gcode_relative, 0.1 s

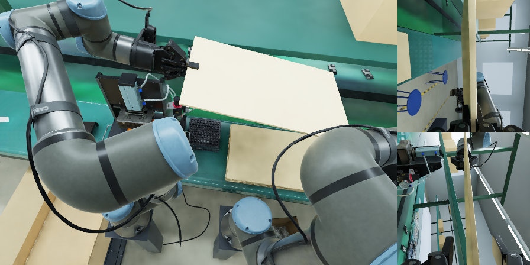R 179 -414 423, 56 81 16, -2 -18 98, 47. L 320 2 496, -3 -99 -16, 0 -16 99, 7. Camera -196 -48 930, 56 3 -83, 9 -100 3

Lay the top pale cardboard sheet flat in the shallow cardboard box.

T1 G91 G1 X0.0 Y-1.5 Z-1.5 A-0.5 B0.2 C0.0 S48.2
T2 G91 G1 X0.0 Y0.0 Z0.0 A0.0 B0.0 C0.0 S0.2
